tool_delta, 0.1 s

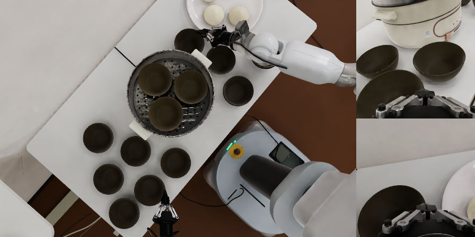R 84 1130 413, -70 59 40, 61 21 77, 3. L -45 1125 -212, -5 58 81, 97 21 -9, 3. Camera 1201, 0 100 6, 100 0 0

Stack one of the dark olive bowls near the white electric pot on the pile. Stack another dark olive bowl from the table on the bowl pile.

R536497479500502500497 L530491480500501500497
